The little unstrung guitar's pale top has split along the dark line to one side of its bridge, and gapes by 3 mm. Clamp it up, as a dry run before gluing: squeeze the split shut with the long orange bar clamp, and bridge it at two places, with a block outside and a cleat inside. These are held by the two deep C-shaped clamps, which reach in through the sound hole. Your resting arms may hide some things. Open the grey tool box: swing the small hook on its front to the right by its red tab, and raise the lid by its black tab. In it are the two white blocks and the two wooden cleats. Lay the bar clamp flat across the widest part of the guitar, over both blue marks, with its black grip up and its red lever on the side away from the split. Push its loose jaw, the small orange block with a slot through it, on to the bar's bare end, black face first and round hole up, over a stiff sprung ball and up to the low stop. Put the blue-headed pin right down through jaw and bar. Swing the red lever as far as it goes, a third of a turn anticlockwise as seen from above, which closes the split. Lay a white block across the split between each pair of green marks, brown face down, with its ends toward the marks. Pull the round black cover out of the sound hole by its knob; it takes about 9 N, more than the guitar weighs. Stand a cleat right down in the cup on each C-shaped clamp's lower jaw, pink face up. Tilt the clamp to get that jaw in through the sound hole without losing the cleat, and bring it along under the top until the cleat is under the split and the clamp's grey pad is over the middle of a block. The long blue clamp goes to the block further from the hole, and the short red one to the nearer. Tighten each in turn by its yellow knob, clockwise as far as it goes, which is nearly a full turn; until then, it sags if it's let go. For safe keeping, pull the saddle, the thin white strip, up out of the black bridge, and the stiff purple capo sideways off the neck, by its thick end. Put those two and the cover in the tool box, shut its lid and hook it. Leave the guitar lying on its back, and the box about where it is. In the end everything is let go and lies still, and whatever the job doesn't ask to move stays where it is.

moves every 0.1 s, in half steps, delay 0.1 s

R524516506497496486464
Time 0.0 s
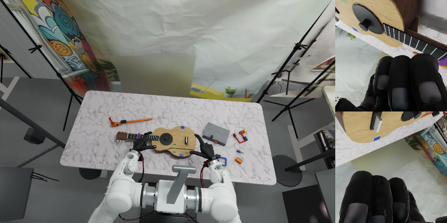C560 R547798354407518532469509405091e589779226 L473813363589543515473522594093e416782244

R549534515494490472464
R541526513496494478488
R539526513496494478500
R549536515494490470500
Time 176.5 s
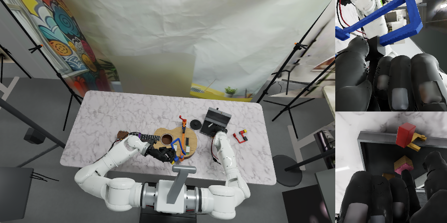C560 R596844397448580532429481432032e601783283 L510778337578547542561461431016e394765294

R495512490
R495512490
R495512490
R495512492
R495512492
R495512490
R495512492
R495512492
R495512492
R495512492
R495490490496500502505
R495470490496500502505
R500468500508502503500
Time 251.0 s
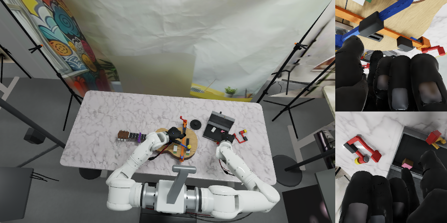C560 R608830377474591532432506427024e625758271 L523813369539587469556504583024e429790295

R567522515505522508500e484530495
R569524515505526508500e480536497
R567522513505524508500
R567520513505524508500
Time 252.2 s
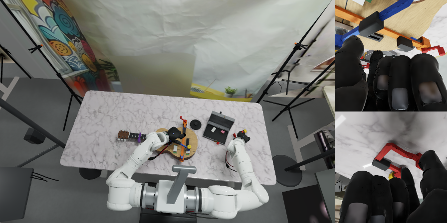C560 R638840384475584548410498457024e617769274 L523813369539587469556504583024e429790295

R518506505500506502500
R518506503500506502500
R518504503500506502500e488514503
R516506503502506502500e488514503
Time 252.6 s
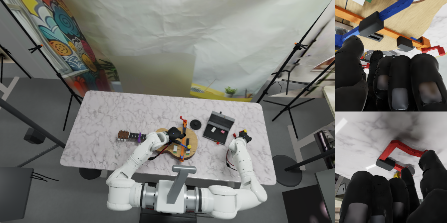C560 R642841385477583550408497462024e616771276 L523813369539587469556504583024e429790295

R514506499
R508504497
hold
hold
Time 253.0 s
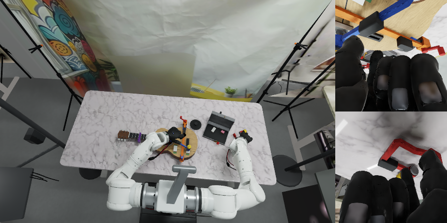C560 R643841385477583551407496464024e614772277 L523813369539587469556504583024e429790295

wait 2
R502516502
R502528502500500502500
R502530500
R504516500
R500514500
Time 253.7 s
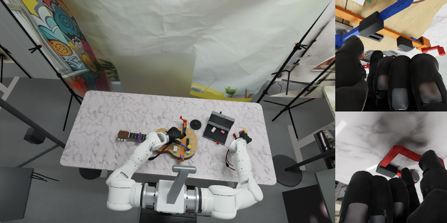C560 R644846386476582551407495464024e612774278 L523813369539587469556504583024e429790295

R500514502500498500500
R500518500
R502512500
R500512500
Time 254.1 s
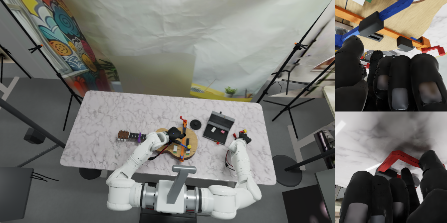C560 R644849386476582551407495463024e611775279 L523813369539587469556504583024e429790295

R500514500
R500514498
R500508498
hold
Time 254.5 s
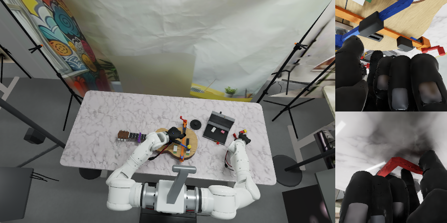C560 R643851386476582551407495463024e610776279 L523813369539587469556504583024e429790295

hold
hold
R500500500500498500478
R500500500500500500478
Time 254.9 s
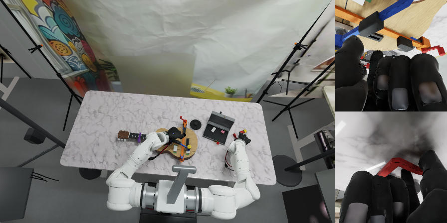C560 R643851386475582551407495463015e610776280 L523813369539587469556504583024e429790295

hold
hold
hold
hold
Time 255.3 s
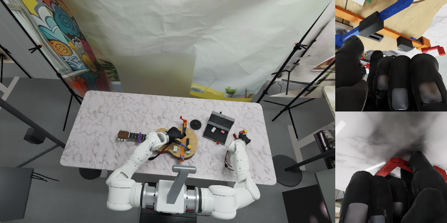C560 R643851386476582551407495463006e610776279 L523813369539587469556504583024e429790295

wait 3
R500480500
R500460500
R500448504
R496448502
R496470502
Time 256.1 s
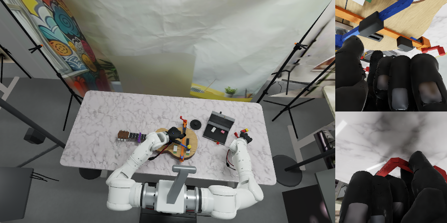C560 R644844386476583551407496464006e613773278 L523813369539587469556504583024e429790295

R496490502
hold
hold
hold
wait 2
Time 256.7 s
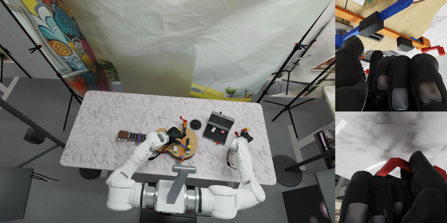C560 R644841386476583551407496463006e615772277 L523813369539587469556504583024e429790295

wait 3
R484472495
R467442490
R460426495
R456426495
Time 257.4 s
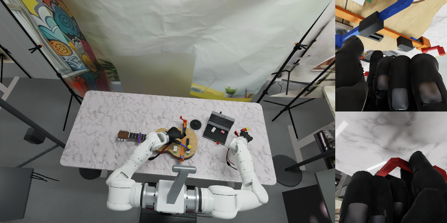C560 R640834384476583551407495464006e617769274 L523813369539587469556504583024e429790295

R455428493
R457428493
R474456498e505492492
R490486501e498506494
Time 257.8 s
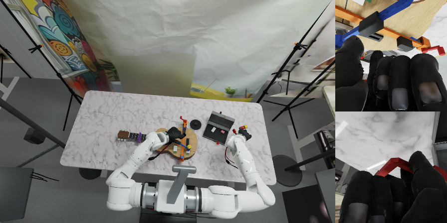C560 R632820383476583551407495464006e622763272 L523813369539587469556504583024e429790295

hold
hold
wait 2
R498494506502498498498e500500500
R499480518507492491498e500500502
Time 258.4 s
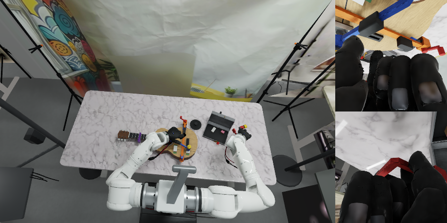C560 R632820383476583551407495463006e621764271 L523813369539587469556504583024e429790295

R498458536515486483498e500498506
R494436553520482475498e501498510
R484412565526476466498e501496514
R471390574531470462498e501496516
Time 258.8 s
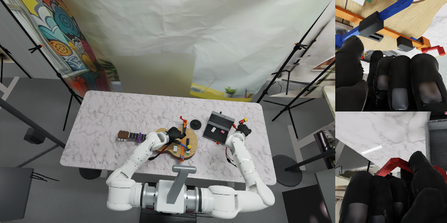C560 R631809391482579558413514454006e621764272 L523813369539587469556504583024e429790295

R453372579537464457498e501494516
R433354577541460451498e501494518
R406342569544456447498e501492520
R379332554548450445498e502490522
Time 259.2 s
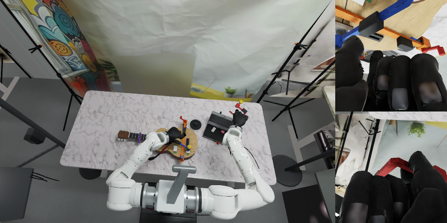C560 R620781407489565575439555443006e621763276 L523813369539587469556504583024e429790295

R354330534550446442498e502490522
R332338510552444440498e502488524
R314354483552442438498e502488524
R302378455550442436498e502486524
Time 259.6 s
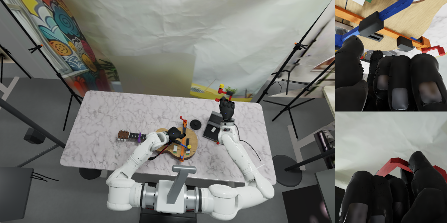C560 R593750413481543588487588454006e622761280 L523813369539587469556504583025e429790295

R301406431548442435498e502486524
R303438411546440435498e502484524
R316470396542440435498e502484524
R336504387538444433498e502482522
